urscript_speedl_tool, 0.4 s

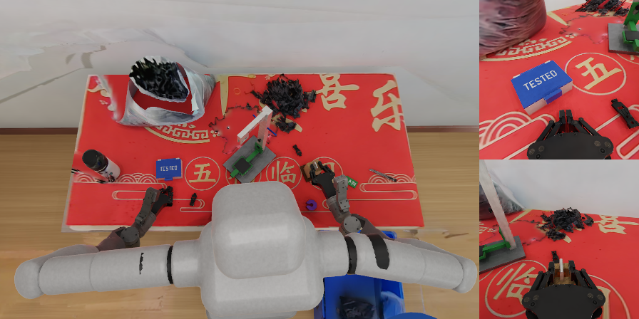R 290 1109 345, -33 17 93, 94 -1 34, 25. L -278 1183 273, 38 45 81, 91 -1 -42, 3. Camera 1200, 0 95 32, 100 0 0

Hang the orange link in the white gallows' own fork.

speedl(in_tool([-0.001, 0.000, 0.000, 0.00, 0.00, 0.00]), a=5) # right
rq_move(176) # right
speedl(in_tool([0.000, 0.000, 0.000, 0.00, 0.00, 0.00]), a=5) # left
rq_move(244) # left
